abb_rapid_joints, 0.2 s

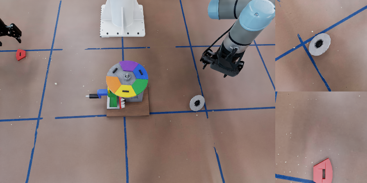R joints 29 -124 121 -46 109 59, 227 -559 91, 0 1 -100, 17 -99 -1, 86. L joints -53 -109 -110 -81 -123 -16, 492 376 178, -1 4 -100, -52 -85 -3, 88. Camera 863 -5 804, -43 7 -90, 7 100 4
T_ROB_R: MoveAbsJ [29.2,-123.8,121.4,-46.5,108.7,58.9], vmax, fine, tool0;
T_ROB_R: g_MoveTo 86.5;
T_ROB_L: MoveAbsJ [-52.6,-108.6,-110.2,-81.1,-123.4,-15.8], vmax, fine, tool0;
T_ROB_L: g_MoveTo 87.5;

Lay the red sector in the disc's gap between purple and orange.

T_ROB_R: MoveAbsJ [24.7,-118.6,112.2,-41.5,105.7,62.3], vmax, fine, tool0;
T_ROB_R: g_MoveTo 86.9;
T_ROB_L: g_MoveTo 87.4;
